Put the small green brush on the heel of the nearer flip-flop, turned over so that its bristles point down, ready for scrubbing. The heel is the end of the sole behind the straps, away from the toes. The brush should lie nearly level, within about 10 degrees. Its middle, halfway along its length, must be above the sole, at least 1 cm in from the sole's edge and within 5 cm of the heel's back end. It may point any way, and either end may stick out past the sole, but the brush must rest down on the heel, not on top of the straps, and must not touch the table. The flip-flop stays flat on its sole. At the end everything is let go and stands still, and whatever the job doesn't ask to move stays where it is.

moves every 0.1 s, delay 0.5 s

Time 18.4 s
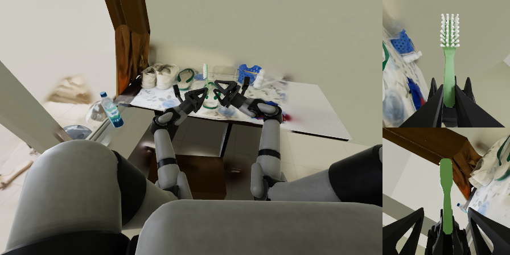C546 R521582393422476558507588546065e550598283 L515586389573464559495412453016e484602278

R495498504 L498496501
R495499504 L498497501
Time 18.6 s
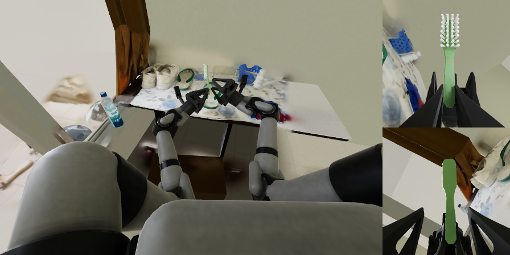C546 R519581394422476558507588546065e549598284 L516586389571463560493411454016e486602277

R493500505 L498497501
R491498506 L498497501
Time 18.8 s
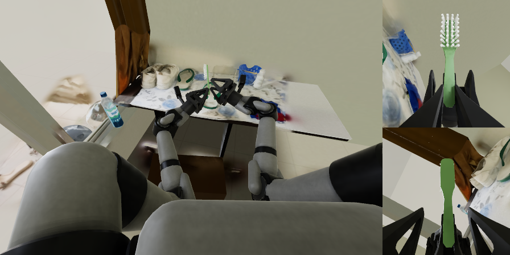C546 R518582395422476558507588546065e549597284 L516586389571463560493411454016e486602277

R494498504 L498497501
R497499503 L498497501
